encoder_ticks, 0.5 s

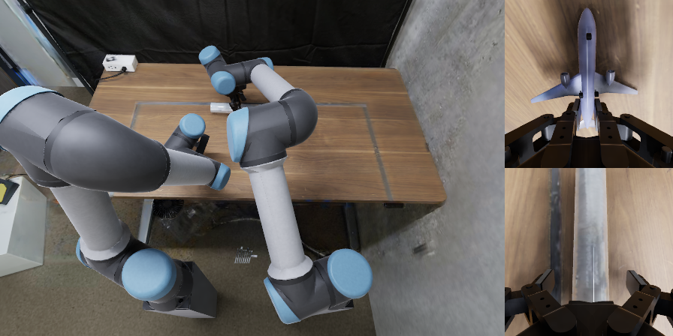R joints -162 -36 58 -103 -113 113, 720 24 34, -2 -42 -91, -100 5 0, 85. L joints -207 -75 136 -155 -62 78, 489 282 40, 28 39 -88, -94 28 -18, 16. Camera -117 12 941, 50 -2 -86, -1 -100 2
207,1643,2706,879,757,3336,85,-309,1190,3590,285,1347,2939,16

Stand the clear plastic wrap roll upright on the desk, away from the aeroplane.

204,1643,2717,868,757,3333,35,-348,1093,3584,409,1349,2895,40
